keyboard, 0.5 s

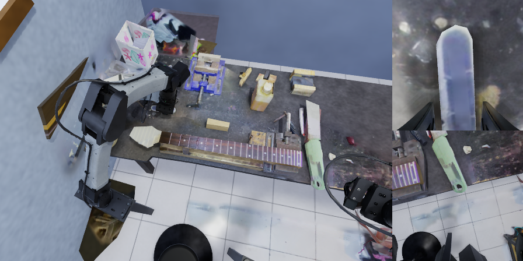R 392 498 57, 22 87 44, 91 -2 -41, 98. L -127 789 446, -17 98 9, 16 -6 98, 40. Camera 804, 0 92 40, 100 0 0

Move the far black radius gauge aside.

L> a14 r40 w4 k1 e7 l1
